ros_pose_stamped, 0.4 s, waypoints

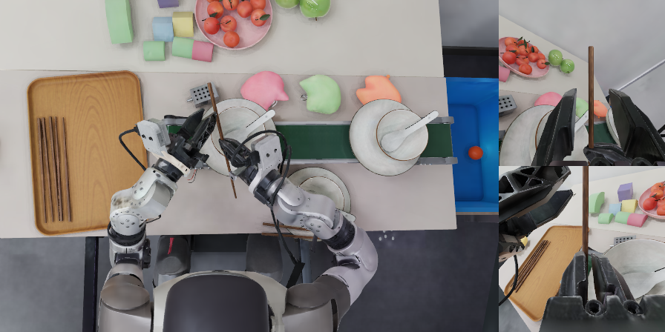R 288 -9 211, 66 68 -32, 53 -73 -44, 5. L 332 25 261, 85 -52 -11, -32 -66 68, 30. Camera 162 1 934, 12 -8 -99, 0 -100 8
right_pose: {position: {x: 0.2884, y: -0.0087, z: 0.2110}, orientation: {x: -0.803, y: -0.124, z: -0.467, w: 0.349}}
right_gripper: {position: 0.0047}
left_pose: {position: {x: 0.3318, y: 0.0247, z: 0.2608}, orientation: {x: 0.742, y: 0.076, z: 0.528, w: 0.406}}
left_gripper: {position: 0.0299}

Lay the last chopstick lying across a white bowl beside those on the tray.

right_pose: {position: {x: 0.2885, y: -0.0089, z: 0.2110}, orientation: {x: -0.804, y: -0.124, z: -0.466, w: 0.348}}
right_gripper: {position: 0.0000}
left_pose: {position: {x: 0.3532, y: 0.0120, z: 0.2581}, orientation: {x: 0.742, y: 0.078, z: 0.526, w: 0.407}}
left_gripper: {position: 0.0302}
